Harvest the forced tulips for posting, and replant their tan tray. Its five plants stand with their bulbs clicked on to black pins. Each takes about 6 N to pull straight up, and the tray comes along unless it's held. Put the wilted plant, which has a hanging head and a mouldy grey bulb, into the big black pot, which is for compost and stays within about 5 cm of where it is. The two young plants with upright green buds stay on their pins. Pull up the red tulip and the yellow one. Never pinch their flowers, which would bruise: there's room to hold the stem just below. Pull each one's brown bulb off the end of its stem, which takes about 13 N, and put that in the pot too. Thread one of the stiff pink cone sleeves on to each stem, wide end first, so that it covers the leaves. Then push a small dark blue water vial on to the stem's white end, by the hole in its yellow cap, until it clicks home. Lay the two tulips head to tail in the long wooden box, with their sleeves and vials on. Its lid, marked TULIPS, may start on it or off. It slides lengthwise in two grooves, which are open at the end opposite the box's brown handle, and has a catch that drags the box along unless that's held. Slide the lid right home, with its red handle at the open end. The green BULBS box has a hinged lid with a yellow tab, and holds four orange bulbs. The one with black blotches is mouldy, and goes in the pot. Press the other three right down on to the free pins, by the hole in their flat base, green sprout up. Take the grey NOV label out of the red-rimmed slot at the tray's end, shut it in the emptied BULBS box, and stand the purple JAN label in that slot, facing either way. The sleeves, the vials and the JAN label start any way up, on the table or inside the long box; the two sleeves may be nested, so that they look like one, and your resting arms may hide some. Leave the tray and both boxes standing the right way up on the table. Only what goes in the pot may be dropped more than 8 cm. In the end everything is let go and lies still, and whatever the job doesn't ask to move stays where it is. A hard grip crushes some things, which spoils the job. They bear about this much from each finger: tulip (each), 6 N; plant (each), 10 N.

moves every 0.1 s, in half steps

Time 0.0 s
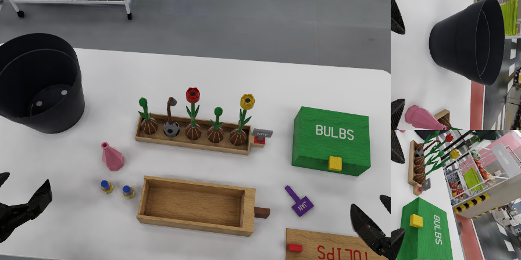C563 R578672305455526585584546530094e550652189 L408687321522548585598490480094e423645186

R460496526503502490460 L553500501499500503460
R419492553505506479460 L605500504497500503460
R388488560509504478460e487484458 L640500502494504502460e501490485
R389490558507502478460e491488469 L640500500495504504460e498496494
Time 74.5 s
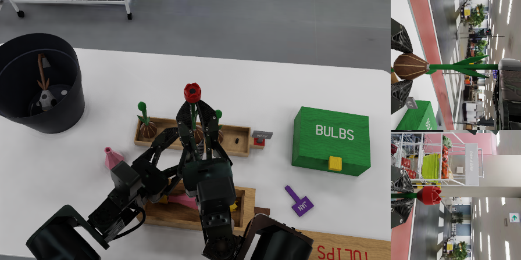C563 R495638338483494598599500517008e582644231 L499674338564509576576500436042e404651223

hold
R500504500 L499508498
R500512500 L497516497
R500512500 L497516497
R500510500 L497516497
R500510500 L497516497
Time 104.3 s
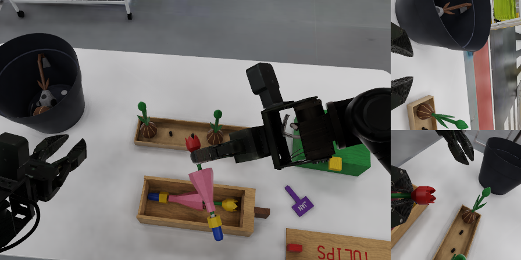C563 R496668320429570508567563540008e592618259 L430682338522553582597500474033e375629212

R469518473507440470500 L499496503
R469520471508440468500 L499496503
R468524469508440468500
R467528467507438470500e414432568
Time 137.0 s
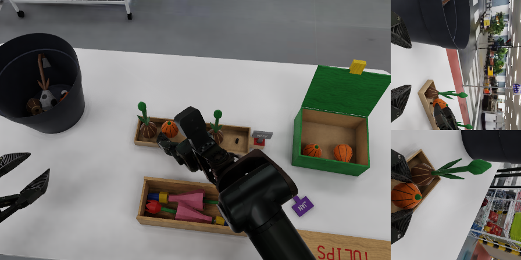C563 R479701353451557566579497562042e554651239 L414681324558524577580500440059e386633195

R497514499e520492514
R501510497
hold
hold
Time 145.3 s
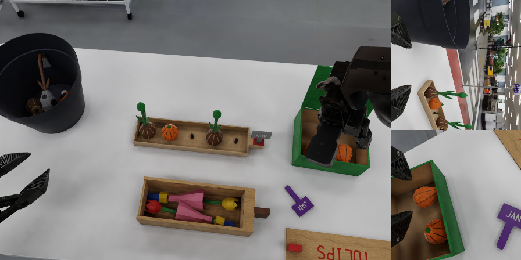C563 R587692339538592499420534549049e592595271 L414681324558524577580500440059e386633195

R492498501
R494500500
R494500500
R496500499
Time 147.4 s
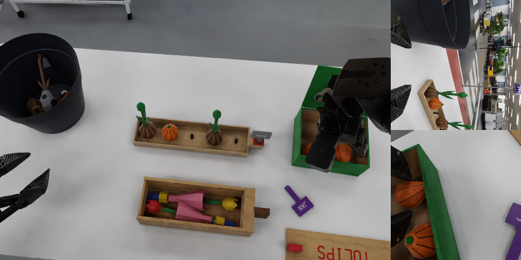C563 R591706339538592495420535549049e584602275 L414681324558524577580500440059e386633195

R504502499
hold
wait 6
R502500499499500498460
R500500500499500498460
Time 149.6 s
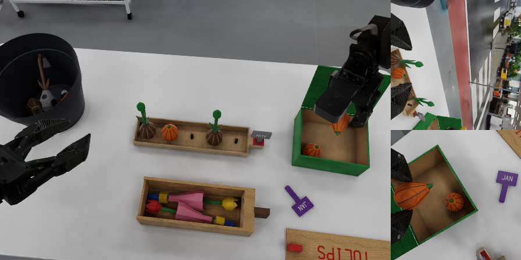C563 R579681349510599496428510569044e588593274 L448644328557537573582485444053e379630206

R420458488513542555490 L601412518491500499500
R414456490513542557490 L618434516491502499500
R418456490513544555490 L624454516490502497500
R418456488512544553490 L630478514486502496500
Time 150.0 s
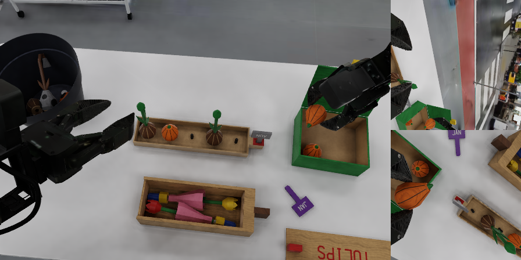C563 R562672347470595510457478588044e602595260 L470634331556543571583479448053e383637235

R418458488512542553490 L632490514486502496500
R417456486512542553490 L637494512483504495500
R419458486512542553490e537520424 L639496509483502495500
R416458485512542553490e530520428 L584496505490502497500
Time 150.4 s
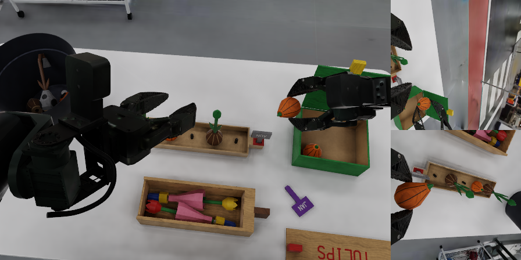C563 R544662347442574534501459591044e611597245 L495633334556549566582472451053e399641257

R418460484512542553490 L533496497
R418458484512540553490 L501498504
R418460484510542554490
R418462482510542554490
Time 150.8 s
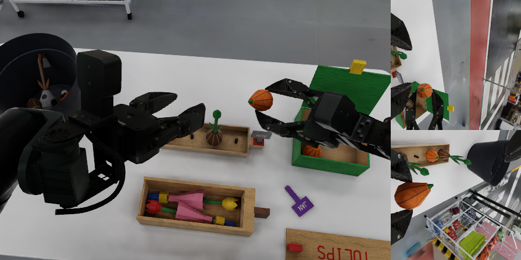C563 R529654346434547558542459581044e614600236 L496633334557550565582471450053e401641259

R415462481510540554490
R415462481511540556490
R411462480511540556490e463588498
R411466480511540556490e442612503
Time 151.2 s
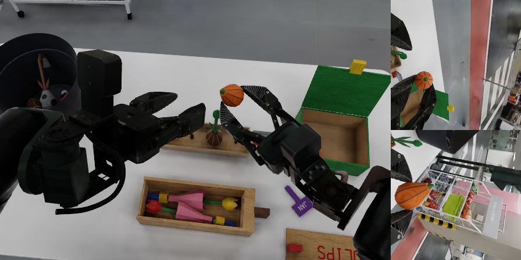C563 R512643344447511584582479554044e609613234 L497633334557550565582471450053e401641259

R409458483511540557490
R442478486505520534490
R476498491499502511490
R503500503
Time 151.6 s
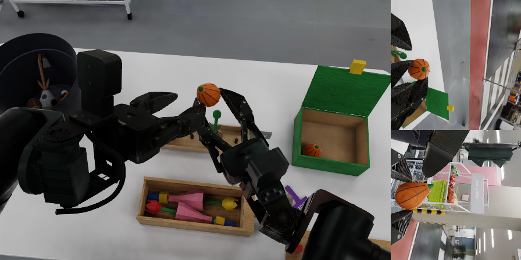C563 R502640342458499591590494542044e600627235 L497633334557550565582471450053e401641259

hold
hold
L513506508510510505500
L525514517518518511500
L513514512511512509500
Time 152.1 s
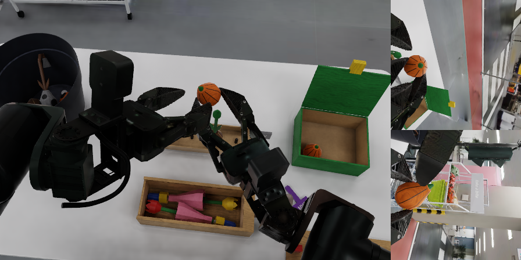C563 R502640342458499591591494542044e600627235 L500634335561547564579478442053e401640260

L510512511506506506500
L512512515508506506500
L515512512508506506500
L507510508504504505500
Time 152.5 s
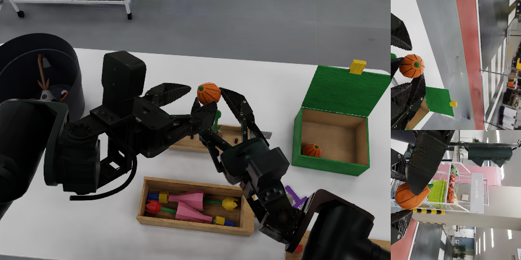C563 R502639342458499591591494542044e600627235 L502636338562546564577483438053e402640262

L507508508
L508508510
L510510509
L510508509
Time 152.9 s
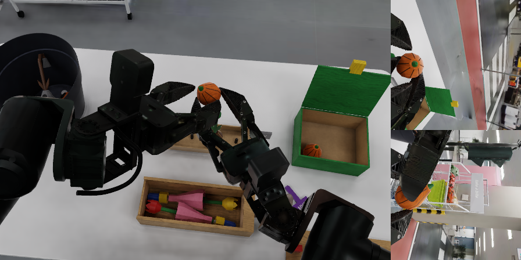C563 R502639342458499591591494542044e600627235 L504637340562546564577484438053e403640263

L505506509
L501502504
hold
L501500502502500499460
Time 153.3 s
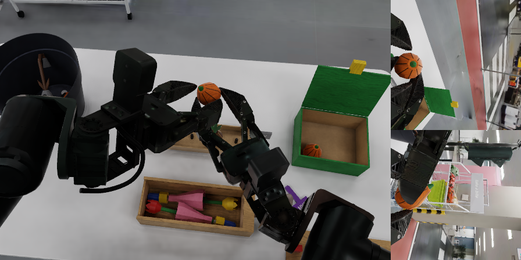C563 R502639342458499591591494542044e600627235 L505638341562546564577484438048e403640263

L501500502500500500460
L499502498500500500460
L499502498500500500460
L499502498500500500460
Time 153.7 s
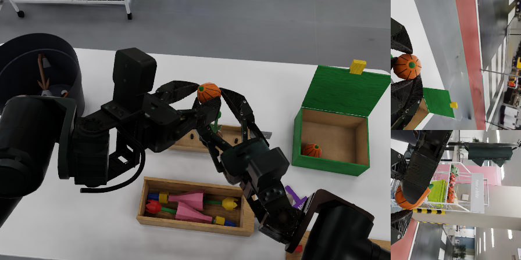C563 R502640342458499591591495542044e600627235 L505638341561546564577484438042e403640263

L501502497500500500460
hold
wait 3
R500498500502500499514
R500498500502500499514
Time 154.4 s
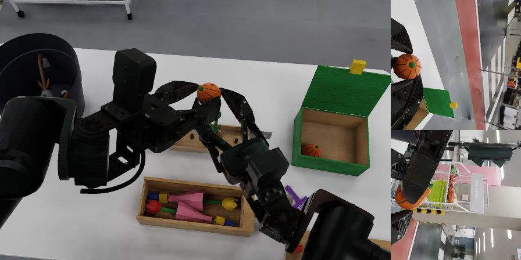C563 R502639342458498591591494542047e600627235 L505638340562546564577484438042e403640263

R500498500500500500512
R500502500498500501506 L498496505
L498496505
L498496505
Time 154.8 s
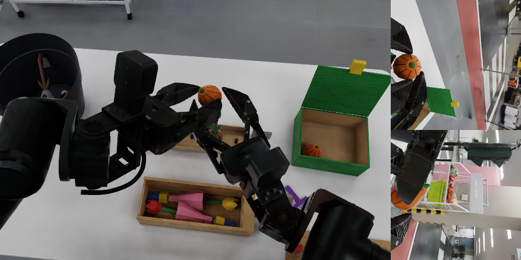C563 R502639342458498591591494542056e600627235 L505638340562546564577484438042e404640263

L497496503
L499498503
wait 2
R515502471
R528502441
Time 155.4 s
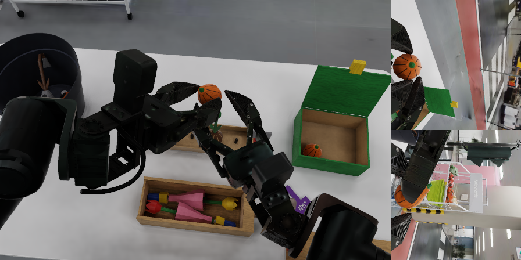C563 R504639339458498591591495542056e602625233 L505638340562546564577484438042e403640263

R547522441489502499500
R563538455477504500500
R585556481462508500500 L491544499495508510490
R595568499453510504500 L485588499490514520490
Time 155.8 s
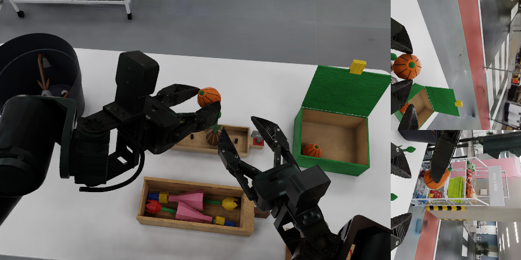C563 R519649331462518591592505538056e611614225 L504643340562550561575486435042e402639263

R599570506450512503500e531438474 L477612500490516525490
R602568507451512500500e525442481 L480610496490516525490
R602566507452512502492 L479612495488516527490
R604568508452512502492 L481610494488518525490
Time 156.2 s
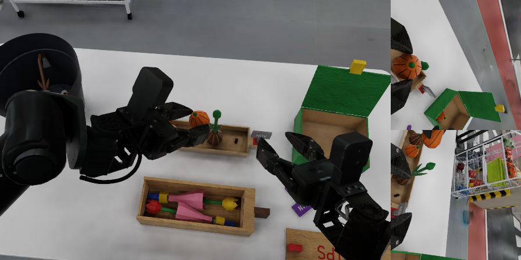C563 R539666331468551580595520526053e616602222 L500666340558565549568494427042e400636266

R603566511452512502494 L479610495490518525490
R606566514452512502500 L477610495490516525490
R606564514452512502500 L478610493488516525490
R605562516452512502500 L479610495488516525490
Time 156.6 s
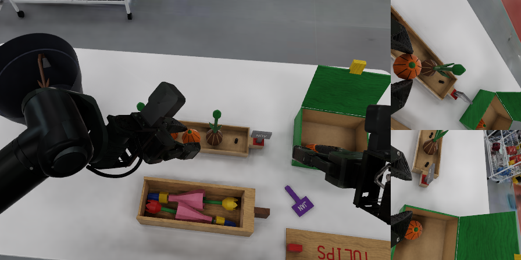C563 R560682331472577557596528509049e616600227 L496688340551578537560499420042e400633270

R601564516453512504500 L488566496493510515490
R601564518453514504500 L499522496498504505490
R558536514473510501500e474532553 L502500499
R513504514496504501500e489516517
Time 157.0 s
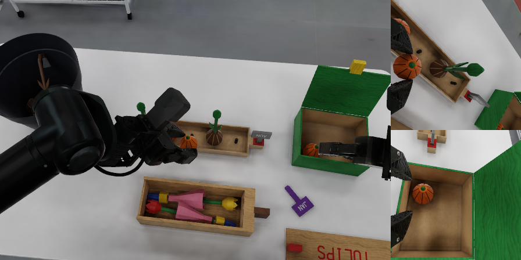C563 R575692333475589537595529495049e611606238 L495693339548581534557501418042e401632272

R498498505
hold
hold
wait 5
L502510525503504501490
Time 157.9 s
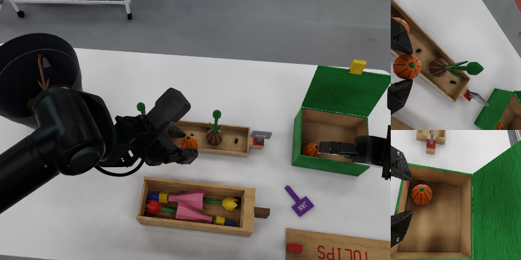C563 R575692334474589538595530495049e611606238 L496694340549580534556500417042e402631273

L507516544503506503490
L502514544503506503490
L505514532503506501490
L502518529503504503490
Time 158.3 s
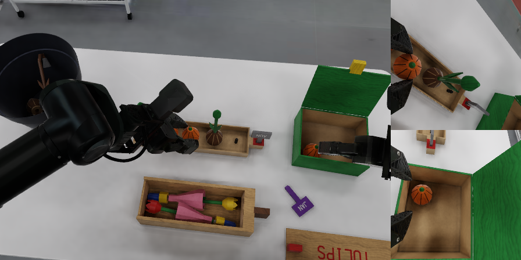C563 R575692334474589538595530495049e611606238 L496697347549580533553503415042e404629276

L504516524
L505512520503502501490
L501508515
L502504506
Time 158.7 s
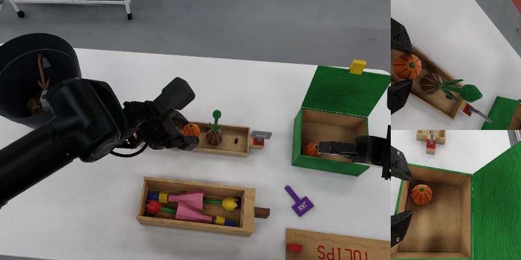C563 R575692334474589538595530495049e611606238 L497699350549580534551504414042e406628278

L501500504
L503504503
L501510504
L503514501
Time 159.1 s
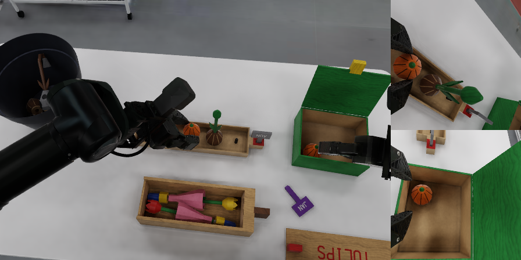C563 R575692334474589538595530495049e611606238 L497700351549580534551505414042e406628278

L501518497
L501514497
L501508497
L501504497
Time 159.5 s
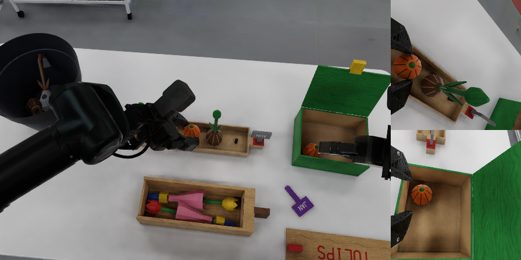C563 R575692334474589538595530495049e611606238 L497702351549580534552505414042e406629277

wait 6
L500506500
L500510500
L500508500500500500514
L497504499500500500505
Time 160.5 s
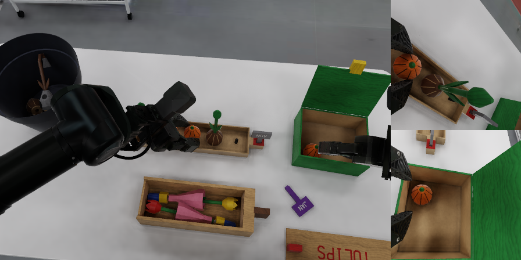C563 R575692334474589538595530495049e611606238 L497703351549580534551505414043e407629277

hold
L499498503
L499496504
L499496504
L499496503
L499496503
L501472504
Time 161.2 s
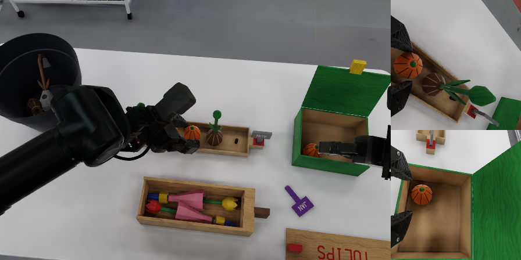C563 R575692334474589538595530495049e611606238 L497703350549581533551504414047e407629277

L504446505
L505456507
L502482506
L497502499499500503481
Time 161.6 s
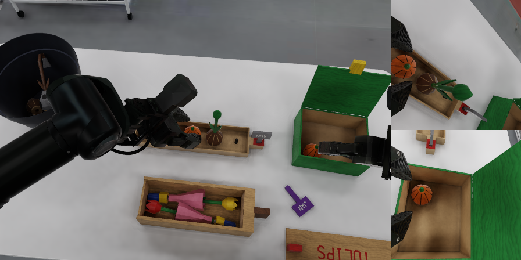C563 R575692334474589538595530495049e611606238 L498697351549580534551505414047e406628278

L497502499500500500481
L502500499500500500485
L499502498500500500494
hold
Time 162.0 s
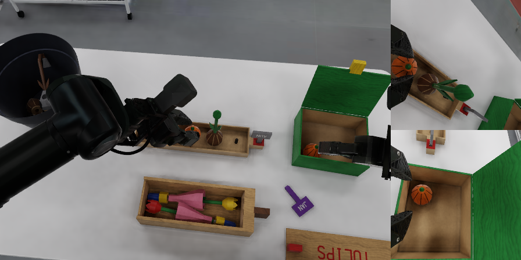C563 R575692334474589538595530495049e611606238 L497697351549580534551505414028e406628278

hold
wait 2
L500508500
L500514500
L499518498
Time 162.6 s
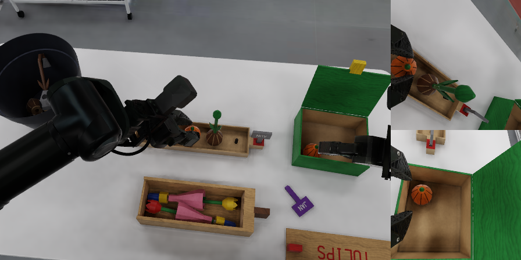C563 R575692334474589538595530495049e611606238 L498698351549580534551505414028e406628278

L499518498
L499520498
L499520498
L497518497
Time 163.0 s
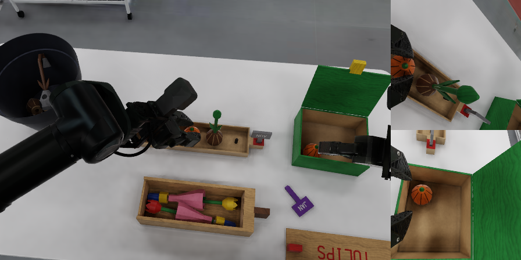C563 R575692334474589538595530495049e611606238 L498700352550579535551505414028e407629278

L494514496
L494514494
L494514494
L494512494
L494512494
L494512494
L494512494
L494512494
L494512494
L494512494
L494512494
L494510494
L494510494
R490524508 L497504497497500503515
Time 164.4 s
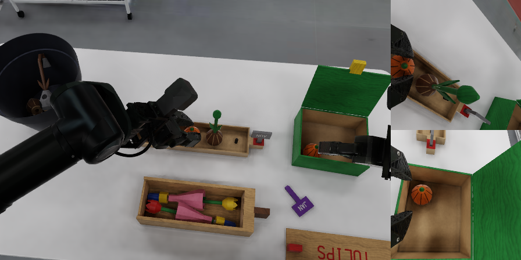C563 R575692334474589538595530495049e611607238 L498701352550580534551505414030e407629278

R482548517 L500498500497500503515
R477560519 L503496501498500501511
R483554519 L510488503501500497505
R491532511 L510488503
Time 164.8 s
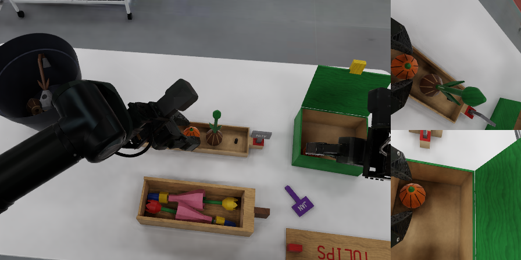C563 R572703338474589538595530495049e606612243 L497702351548581533551505414043e408629278

R494522508 L508472504
R495522510 L508460504
R494518506 L507460508
R499506503 L505466509
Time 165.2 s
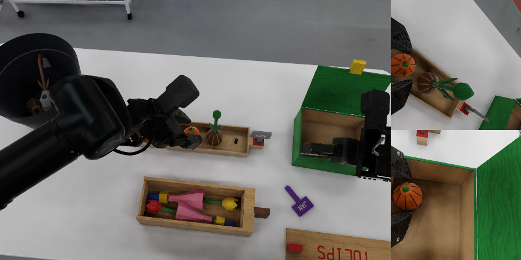C563 R571706339474589537595530495049e605614244 L498698350548581533551504414043e407628279

L503468508
L503466509
L503470509
L505474507
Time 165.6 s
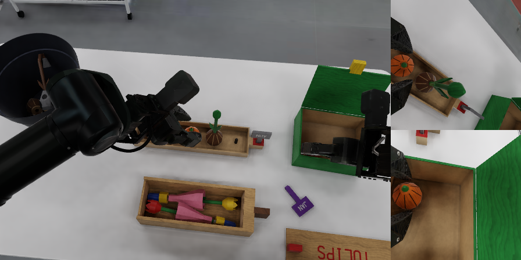C563 R571706339474589538595530495049e605614244 L498694351548581533551504414043e407627279

L505474507
L503472508
L503474508
L503480508
